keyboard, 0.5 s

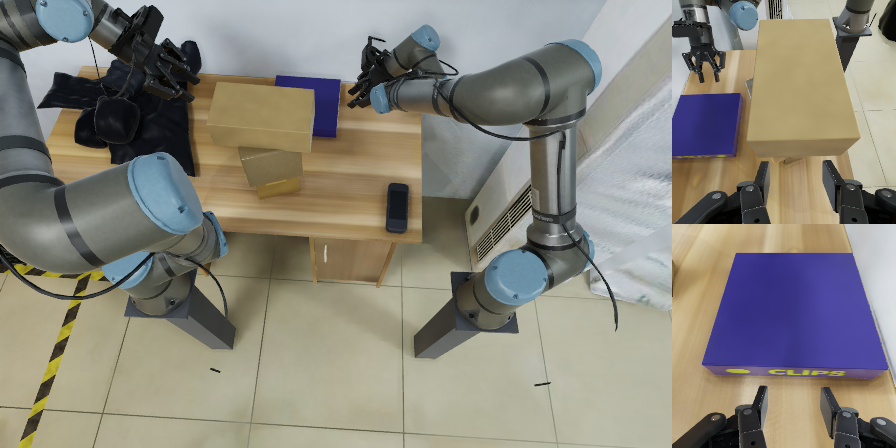R 72 997 933, -64 77 4, 6 0 100, 51. L -316 709 685, 62 78 -5, -8 -1 -100, 50. Camera 1065, 2 90 44, 100 -2 0

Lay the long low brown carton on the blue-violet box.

R> a3 r9 s5 x1 L> d1 r2 s3
